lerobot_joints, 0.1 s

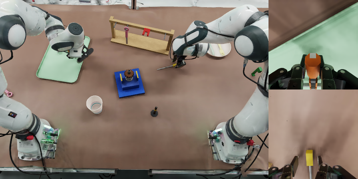R joints 27 23 0 -132 26 157 78, 460 -273 21, -4 17 -98, -96 -28 -1, 42. L joints -24 21 4 -135 47 156 66, 501 383 35, 22 26 -94, -77 64 -1, 22. Camera -262 6 1100, 44 -1 -90, 1 -100 2
{"right_j1.pos": 26.9, "right_j2.pos": 23.3, "right_j3.pos": -0.4, "right_j4.pos": -132.3, "right_j5.pos": 25.8, "right_j6.pos": 157.0, "right_j7.pos": 78.2, "right_grip.pos": 49, "left_j1.pos": -24.1, "left_j2.pos": 20.7, "left_j3.pos": 3.8, "left_j4.pos": -134.6, "left_j5.pos": 47.4, "left_j6.pos": 156.1, "left_j7.pos": 65.9, "left_grip.pos": 25}

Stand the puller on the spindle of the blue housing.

{"right_j1.pos": 27.5, "right_j2.pos": 19.9, "right_j3.pos": -1.8, "right_j4.pos": -133.3, "right_j5.pos": 24.2, "right_j6.pos": 154.4, "right_j7.pos": 79.3, "right_grip.pos": 50, "left_j1.pos": -14.7, "left_j2.pos": 17.3, "left_j3.pos": -3.4, "left_j4.pos": -134.6, "left_j5.pos": 27.9, "left_j6.pos": 154.4, "left_j7.pos": 87.3, "left_grip.pos": 0}
